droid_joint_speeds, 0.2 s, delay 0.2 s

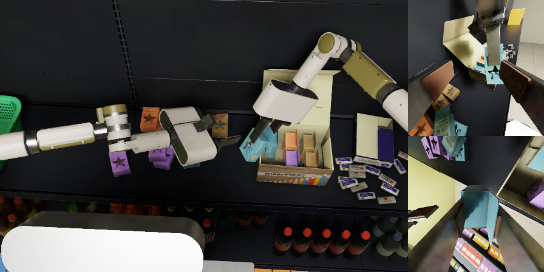R joints -8 66 -49 118 89 5, 538 -198 201, -31 43 -85, 22 -83 -51, 29. L joints 18 72 -88 142 -20 148, 540 -113 240, 48 -79 -38, -87 -48 -10, 70. Camera -61 -82 1083, 56 3 -83, 5 -100 0

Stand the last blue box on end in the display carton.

[0.09, -0.06, -0.49, -0.75, -0.07, 0.94, 0.69, 0.00, 0.00, 0.00, 0.00, 0.00, 0.00, 0.17]
